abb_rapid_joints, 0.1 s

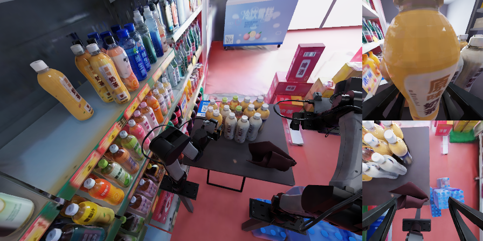R joints -12 78 97 -83 -6 -12, 279 -273 303, 46 1 -89, 1 -100 -1, 98. L joints -25 88 15 72 -5 0, 352 85 159, 94 -34 -3, -34 -94 -1, 60. Camera -182 34 799, 60 31 -74, 30 -94 -15
T_ROB_R: MoveAbsJ [-12.4,77.8,97.4,-83.2,-6.4,-11.5], vmax, fine, tool0;
T_ROB_R: g_MoveTo 98.2;
T_ROB_L: MoveAbsJ [-24.7,88.5,14.7,72.2,-5.1,0.1], vmax, fine, tool0;
T_ROB_L: g_MoveTo 59.7;

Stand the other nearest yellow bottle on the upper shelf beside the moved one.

T_ROB_L: MoveAbsJ [-22.3,64.8,15.5,54.2,-4.0,-0.3], vmax, fine, tool0;
T_ROB_L: g_MoveTo 19.1;
